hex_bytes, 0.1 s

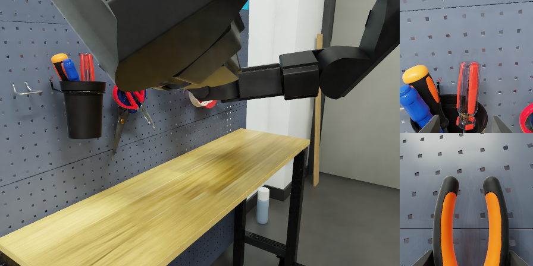R -94 -2 870, -66 -69 29, 42 -1 91, 50. L -158 39 595, -82 -2 57, 57 8 82, 37. Camera 348, 0 28 96, 100 0 0

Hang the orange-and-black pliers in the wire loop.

7C37EC7C28158087F6E888008008008008008009F7
